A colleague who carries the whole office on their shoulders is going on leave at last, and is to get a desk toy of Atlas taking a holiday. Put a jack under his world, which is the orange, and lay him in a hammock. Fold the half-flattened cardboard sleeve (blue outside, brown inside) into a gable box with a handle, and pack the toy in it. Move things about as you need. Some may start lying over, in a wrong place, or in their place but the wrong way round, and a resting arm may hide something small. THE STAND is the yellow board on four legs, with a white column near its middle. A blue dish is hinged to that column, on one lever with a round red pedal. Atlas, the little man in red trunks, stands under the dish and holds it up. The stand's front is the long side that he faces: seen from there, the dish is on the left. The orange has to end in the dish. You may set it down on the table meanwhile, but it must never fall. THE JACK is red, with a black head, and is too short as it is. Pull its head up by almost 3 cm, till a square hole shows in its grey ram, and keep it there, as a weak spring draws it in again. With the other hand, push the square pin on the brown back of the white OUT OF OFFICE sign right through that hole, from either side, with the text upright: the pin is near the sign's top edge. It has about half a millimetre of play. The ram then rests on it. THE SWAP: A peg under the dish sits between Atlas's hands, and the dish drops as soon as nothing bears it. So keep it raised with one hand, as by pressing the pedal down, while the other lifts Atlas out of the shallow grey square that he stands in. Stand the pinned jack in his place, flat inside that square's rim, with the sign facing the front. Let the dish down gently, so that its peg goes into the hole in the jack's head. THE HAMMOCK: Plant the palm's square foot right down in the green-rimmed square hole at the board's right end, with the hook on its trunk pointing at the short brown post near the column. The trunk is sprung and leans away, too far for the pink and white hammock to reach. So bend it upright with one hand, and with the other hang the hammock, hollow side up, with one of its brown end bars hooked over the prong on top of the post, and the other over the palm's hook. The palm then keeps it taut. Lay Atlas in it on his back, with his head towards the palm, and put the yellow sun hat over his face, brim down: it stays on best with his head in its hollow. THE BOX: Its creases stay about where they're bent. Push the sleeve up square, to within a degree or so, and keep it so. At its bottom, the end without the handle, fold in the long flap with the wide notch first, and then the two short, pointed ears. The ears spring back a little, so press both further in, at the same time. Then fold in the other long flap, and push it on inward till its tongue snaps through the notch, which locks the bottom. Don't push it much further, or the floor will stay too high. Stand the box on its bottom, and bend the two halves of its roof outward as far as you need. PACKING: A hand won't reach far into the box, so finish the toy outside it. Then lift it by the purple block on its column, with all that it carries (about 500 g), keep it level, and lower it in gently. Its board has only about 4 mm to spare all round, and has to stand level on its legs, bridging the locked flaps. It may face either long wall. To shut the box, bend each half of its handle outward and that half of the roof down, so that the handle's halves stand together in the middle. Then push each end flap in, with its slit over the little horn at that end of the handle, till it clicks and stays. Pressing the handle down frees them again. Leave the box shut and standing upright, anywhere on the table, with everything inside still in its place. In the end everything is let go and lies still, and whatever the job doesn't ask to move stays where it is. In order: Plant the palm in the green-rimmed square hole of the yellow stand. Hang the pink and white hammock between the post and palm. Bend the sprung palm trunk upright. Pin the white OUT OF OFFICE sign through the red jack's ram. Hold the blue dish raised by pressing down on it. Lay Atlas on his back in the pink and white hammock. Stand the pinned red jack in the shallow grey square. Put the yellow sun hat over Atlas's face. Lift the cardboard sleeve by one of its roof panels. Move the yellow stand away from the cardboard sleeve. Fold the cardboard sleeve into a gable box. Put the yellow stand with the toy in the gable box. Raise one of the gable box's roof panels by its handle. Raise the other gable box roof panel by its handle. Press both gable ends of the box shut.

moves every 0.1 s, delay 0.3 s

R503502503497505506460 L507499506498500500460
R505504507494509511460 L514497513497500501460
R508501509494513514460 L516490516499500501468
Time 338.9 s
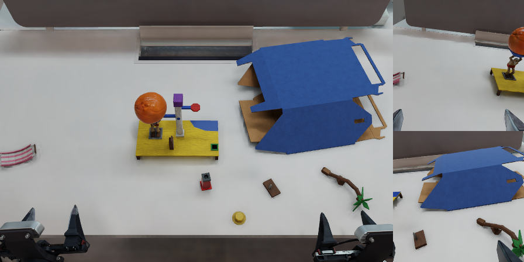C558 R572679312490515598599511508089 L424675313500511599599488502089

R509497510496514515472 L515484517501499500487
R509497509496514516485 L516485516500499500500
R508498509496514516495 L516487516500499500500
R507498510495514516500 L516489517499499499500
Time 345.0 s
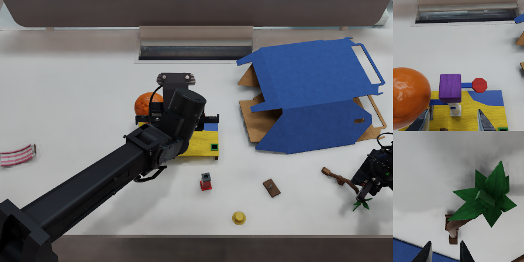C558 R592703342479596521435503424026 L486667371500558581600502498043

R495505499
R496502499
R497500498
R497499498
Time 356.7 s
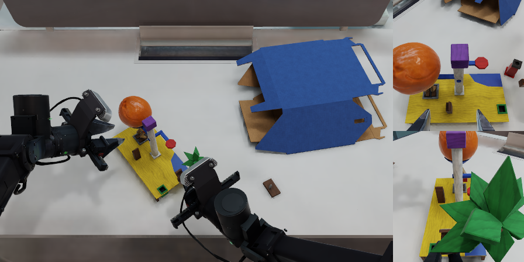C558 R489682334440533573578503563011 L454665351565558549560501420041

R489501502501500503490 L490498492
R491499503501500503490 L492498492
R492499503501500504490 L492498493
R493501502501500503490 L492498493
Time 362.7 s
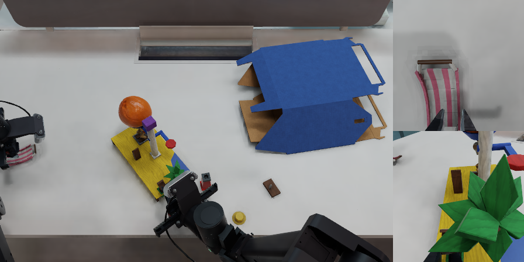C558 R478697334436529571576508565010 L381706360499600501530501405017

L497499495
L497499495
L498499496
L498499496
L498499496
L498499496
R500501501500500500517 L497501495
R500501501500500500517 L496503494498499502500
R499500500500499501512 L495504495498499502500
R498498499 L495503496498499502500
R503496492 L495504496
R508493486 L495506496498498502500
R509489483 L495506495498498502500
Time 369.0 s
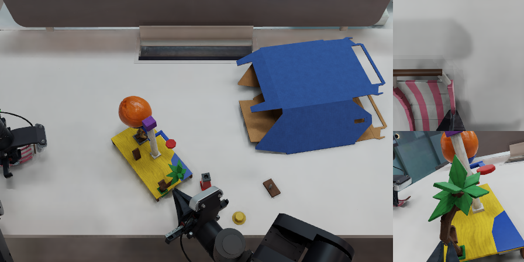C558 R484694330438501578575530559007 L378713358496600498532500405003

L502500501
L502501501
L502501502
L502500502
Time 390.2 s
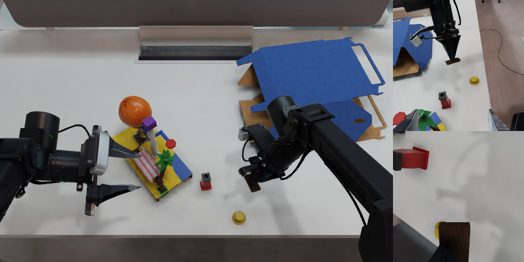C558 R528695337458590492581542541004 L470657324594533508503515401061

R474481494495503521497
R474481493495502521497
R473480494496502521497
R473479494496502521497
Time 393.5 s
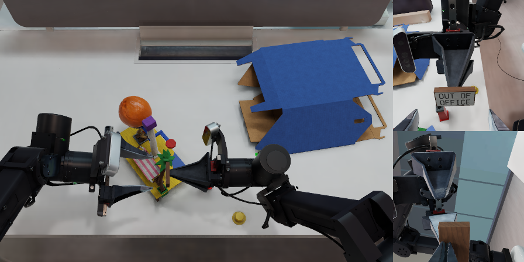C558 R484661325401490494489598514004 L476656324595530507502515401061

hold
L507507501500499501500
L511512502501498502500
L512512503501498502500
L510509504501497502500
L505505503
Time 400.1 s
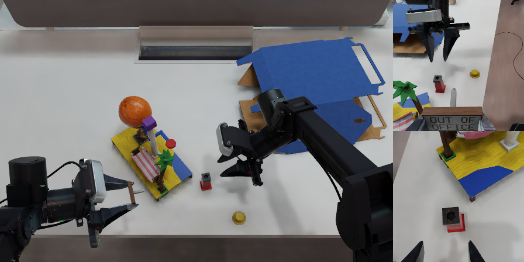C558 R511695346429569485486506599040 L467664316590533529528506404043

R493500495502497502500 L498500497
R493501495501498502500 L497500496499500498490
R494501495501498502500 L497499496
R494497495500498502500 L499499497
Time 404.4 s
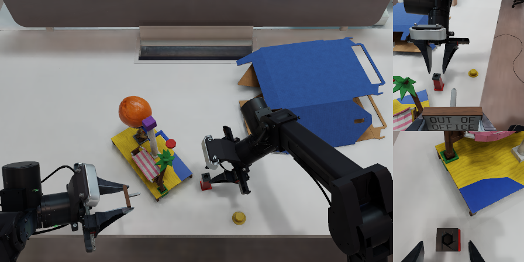C558 R502702344431571487479498598040 L465664314590531529529504405044

R499505499
R500504499499500499460
R500504499499500499460
R501504499499500499476
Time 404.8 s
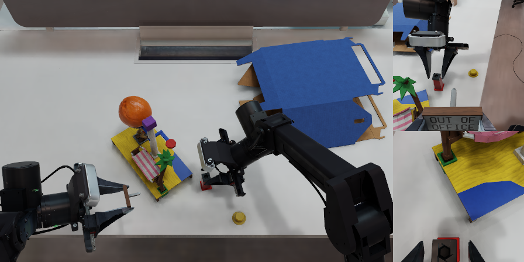C558 R501703344430571487480498598040 L465664314590531529529504405044

R500504499499500499481
R500504499499500499481
R501504499499500499481
R501492499
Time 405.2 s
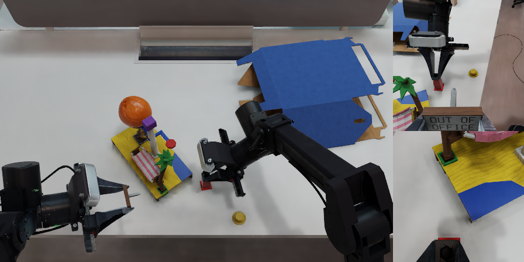C558 R501703344430571487480498598020 L465664314590531529529504405044

R501481499
R500473496
R500470493
R500471489
R500473486
R500483491
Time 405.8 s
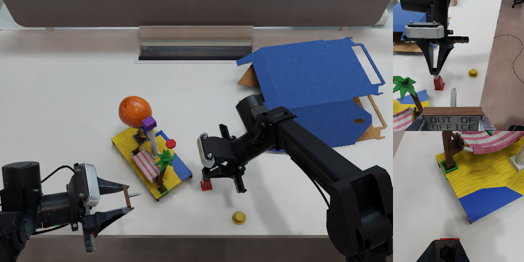C558 R501696344431571487480499598020 L465664314590531529529504405044

R500493496
hold
hold
hold
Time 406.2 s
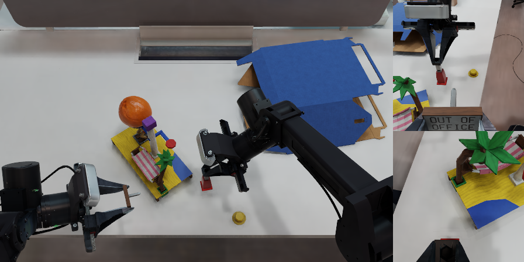C558 R501688340431571487479499598020 L465664314590531529529504405044

R494489490500499502490 L509509502
R487479481500497504490 L517518505500499501490
R485476480501496505490 L517519508
R484475478500495506490 L515516511501497502490
R486477478500496505490 L516514511501497501490
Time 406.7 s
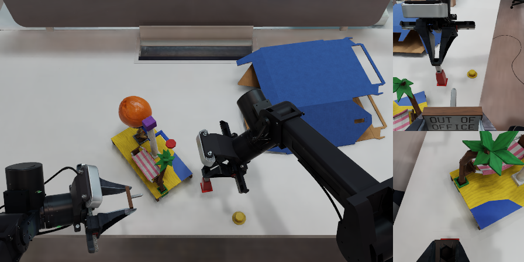C558 R500686338431571486479499598020 L467666314591531528528504404044

R486477478500496505490 L515513510501497501490
R490484486499497504490 L508508508502497501490
R492488489499498504490 L506505507502498501490
R493489489499498503490 L507504507
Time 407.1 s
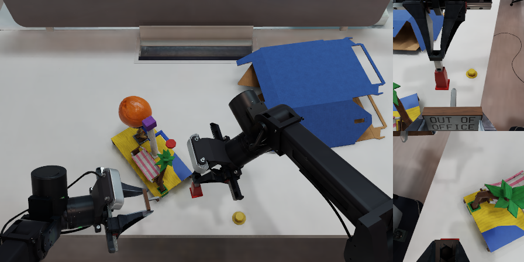C558 R495677331428568484474496597020 L474673316591532528528504404044

R491487489500497504490 L507504506
R492488490500498504490 L506503506
R494490492500498503490 L504503506500497501490
R494490493500498503490 L503503505
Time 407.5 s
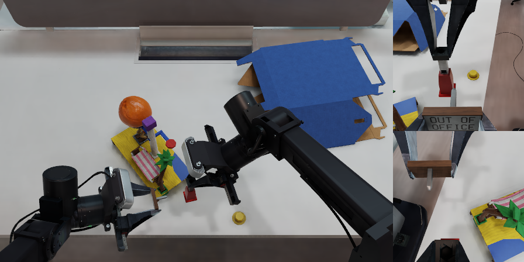C558 R492674327427566482472495596020 L477675317591532528528505404044

R494492494500498503490 L503503505
R494491493500499503490 L504503505
R494490493500499503490 L504503505
R495492495500499503490 L502502504
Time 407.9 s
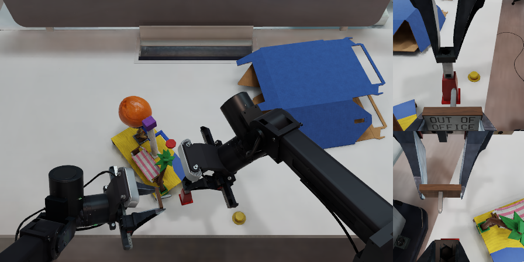C558 R491671324427565481470494595020 L479676318590532528528505404044

R497496498 L500501504
R498496499 L499501504
R498496499 L499501504
R498497499 L499501503
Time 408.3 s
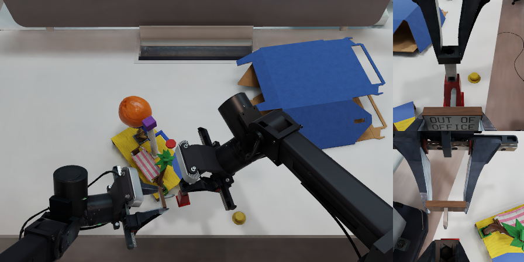C558 R490669323426565481470494595020 L481676318590532528528505404044

R498497499 L499501503
R498496499 L499501503
R498496499 L499500504
R498497499 L499500504
R498496499 L500500503
R498496499 L500500502
R498496499 L500500502
R498497499 L499500502
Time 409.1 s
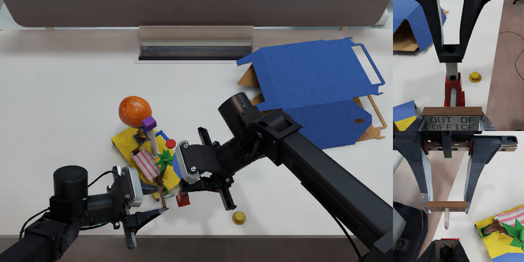C558 R490669323426565481470494595020 L481677319590533529529505404044

R498497499 L499500502
R499497499 L500500502
R499498499
R499498499 L499500502
R499498499 L499500502
R499498499 L500500502
R499498499
L499500502
L499500502
L500500502
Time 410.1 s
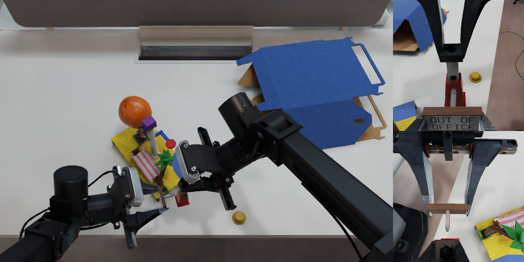C558 R489669323425564481470493595020 L481677319590533529529505404044

hold
L503500503
L506501504500500499490
L506501504
L503498503
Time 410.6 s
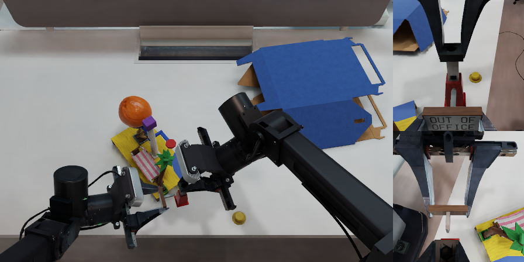C558 R489668322425563480470493595020 L481677319590533529529505404044

L501497503
L502498503
L505498504
L506499505
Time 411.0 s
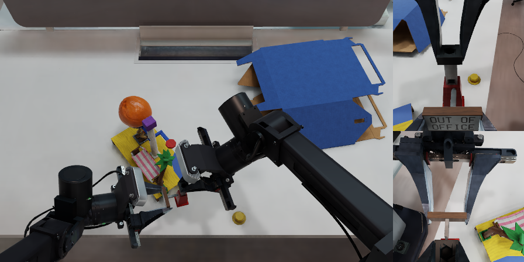C558 R489668322425563480470493595020 L483678319591532528528504404044

L505499505
L503499505
L502499504
R498499499 L501498503
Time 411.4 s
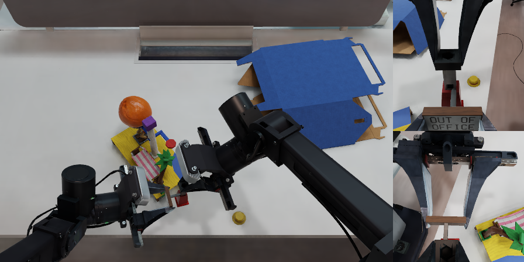C558 R489669323425563481470493595020 L484678319591532528528504404044

R498499499 L501498503
R498499499 L501498503
R498499499 L501498503
R498499499 L501498503
R498499498 L501498503
R498498498 L501498502
R498498498 L501498502
R498498498 L501498502
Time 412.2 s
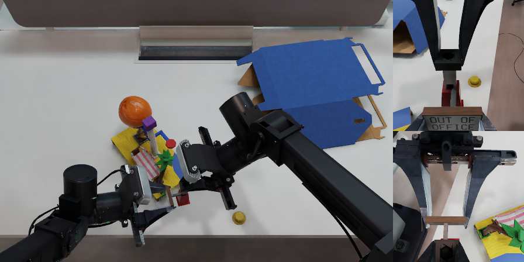C558 R490669323425564481470493595020 L484678320590532528528503404044

R498498498 L500498502
R498498498 L500498502
R498498498 L498498502
R498498498 L495499502501501499490
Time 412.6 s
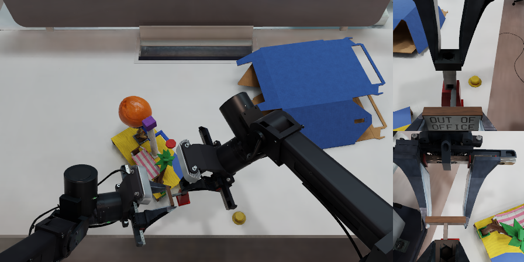C558 R490669323425564481470493595020 L485678320590532528529503404044

R498498498 L496499502
L498500501
L501501501
L503501501
L504502502
L505502503
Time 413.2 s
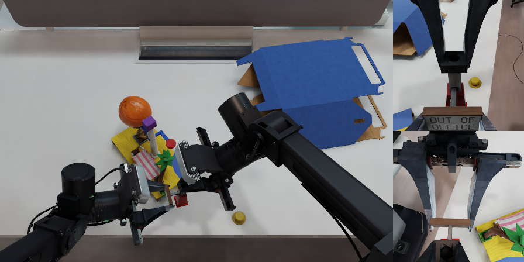C558 R489668322425563480469493595020 L484677320591531527528504404044

L502503503
L500503502
L499503502
L498503502
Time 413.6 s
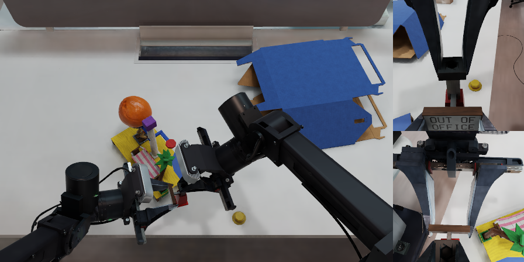C558 R489668322425563480469493595020 L486677321591530527527505404044

L498503501
L498503501
L498503501
L499503501
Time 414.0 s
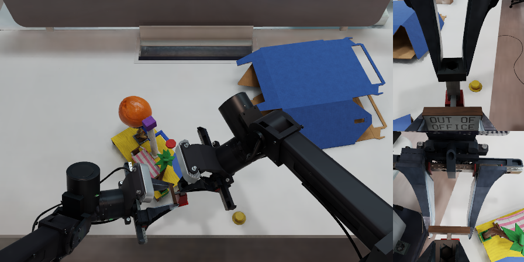C558 R489668322425563480469493595020 L486677321591530527527505404044

L499503501
L498503501
L498503501
L498503501
L498503501
L501502501
L504502501499498501490
L506501502499497501490
L506500502
L503500501
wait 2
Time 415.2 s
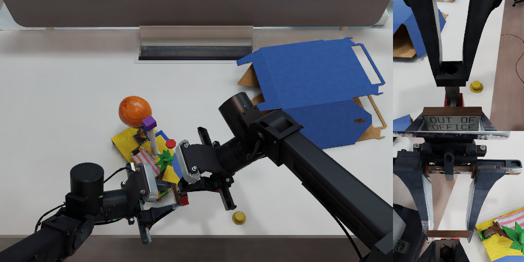C558 R489668323425563480470493595020 L488677321590532529529504404044

hold
L500500500500500501523
L501500500500500501523
L500500500500500501519
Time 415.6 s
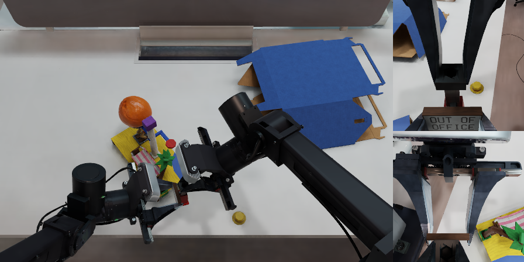C558 R489668323425563480470493595020 L488677321590532529530504405044

hold
hold
L500498500
L500498500
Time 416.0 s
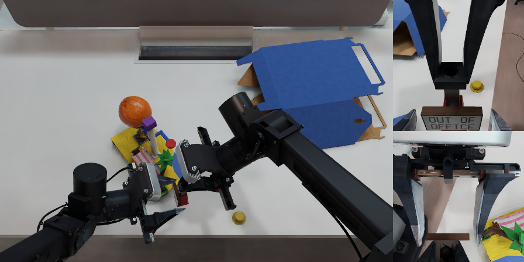C558 R489668323425563480470493595020 L488678321590533529530503405065

L500498500
hold
hold
hold
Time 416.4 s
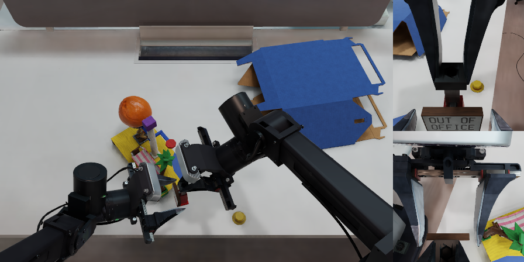C558 R489668323425563480470493595020 L488678321590533529530504405065

L492496496
L483493494
R497515501500497498490 L479494492
R493530502500494496490 L480497490
R494530501500494495490 L486499491
R494530501501494494490 L482498495497496500500
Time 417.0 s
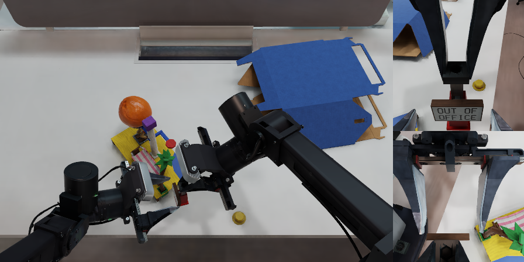C558 R489669323425563480469493595020 L484675321589532531531505405065

R494532503502494494490 L475497499496489501500
R496531502502495494490 L478498501497489501500
R499531502502496495490 L474499503495487502500
R498531503502497496490 L468499504494483502500
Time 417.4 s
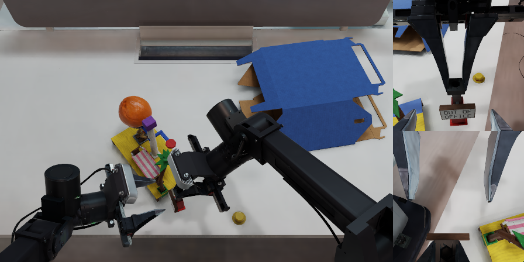C558 R485681323430566473460496592020 L475672319588533536536505407065

R499526502502498497490 L472505516497487499467
R501518500501499497490 L481513528500493495467
R502510501 L486514533502497493480
R502508501 L492504521504500495500
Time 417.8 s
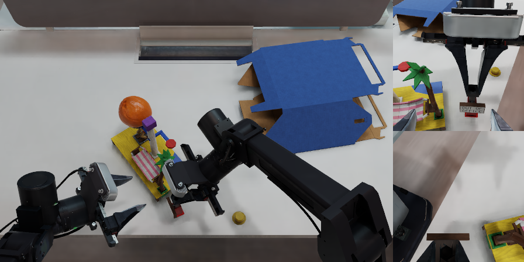C558 R484692323434569470456497590020 L465671322579535550552503415052

R503509500 L492503521505500495500
R502510500 L491507527505500493500
R502512500 L487511532505498493500
R502509500 L492503521505499495500
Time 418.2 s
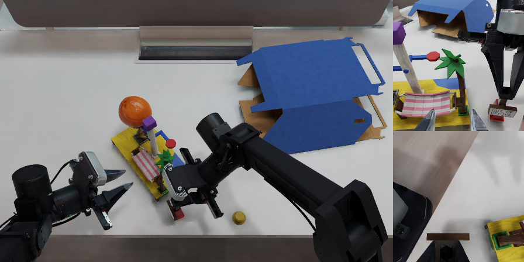C558 R484694324434569471456496590020 L460676332580529553555502417033

R503506500 L492503521505499495500
R503504500 L491509526505500493500
R503504500 L487514531504498493500
R503504500 L492506520504499495500
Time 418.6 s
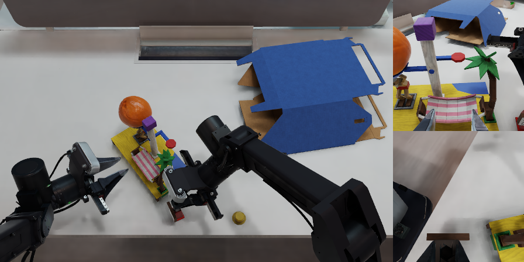C558 R484696324434569471456496590020 L456680341579522557558502418033

R503504500 L492507519504499495500
R503504500 L490514523504499494500
R503504500 L487519528504498494500
R502503500 L492510517504499496500
